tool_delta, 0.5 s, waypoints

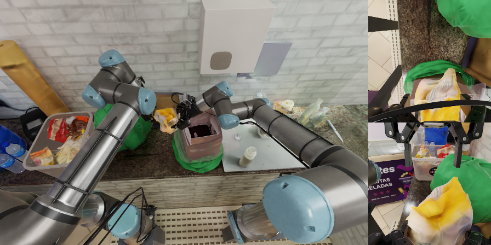R -67 651 525, -76 64 -3, -6 -2 100, 80. L -147 584 514, 32 95 4, -7 -1 100, 81. Camera 967, -1 78 62, 100 1 0

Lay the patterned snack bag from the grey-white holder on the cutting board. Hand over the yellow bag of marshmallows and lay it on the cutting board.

R385567369505503498499 L629500467491516503499
